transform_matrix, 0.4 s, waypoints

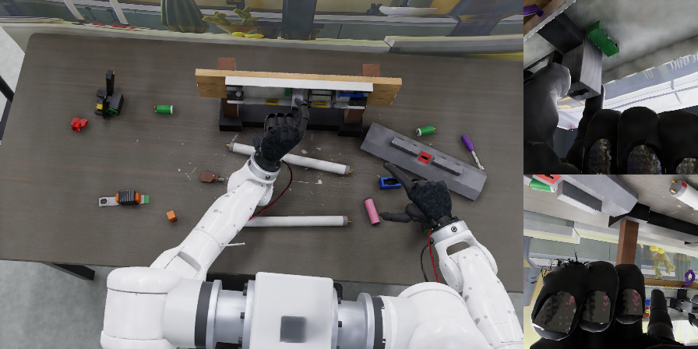R 343 -267 145, 25 67 -70, -93 -3 -35, 91, tips -53 -98 202, -43 -216 199, 2 -128 109, 15 -127 98, 24 -125 89. L 502 -8 246, 87 -47 -10, 12 1 99, 23, tips -12 143 190, -6 169 186, -18 123 105, -6 123 93, 0 126 80. Camera -41 48 1253, 34 1 -94, 7 -100 1
right matrix: 0.256 -0.934 0.247 0.343 -0.745 -0.028 0.666 -0.267 -0.616 -0.355 -0.704 0.145; gripper: 0.091; thumb: -0.053 -0.098 0.202; index: -0.043 -0.216 0.199; middle: 0.002 -0.128 0.109; ring: 0.015 -0.127 0.098; little: 0.024 -0.125 0.089
left matrix: 0.471 0.115 0.874 0.502 0.880 0.006 -0.475 -0.008 -0.060 0.993 -0.099 0.246; gripper: 0.023; thumb: -0.012 0.143 0.190; index: -0.006 0.169 0.186; middle: -0.018 0.123 0.105; ring: -0.006 0.123 0.093; little: 0.000 0.126 0.080

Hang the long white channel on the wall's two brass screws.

right matrix: 0.256 -0.935 0.247 0.344 -0.745 -0.028 0.666 -0.267 -0.616 -0.355 -0.704 0.145
left matrix: 0.469 0.143 0.872 0.503 0.881 -0.002 -0.473 -0.006 -0.065 0.990 -0.127 0.233; gripper: 0.000; index: -0.006 0.170 0.186
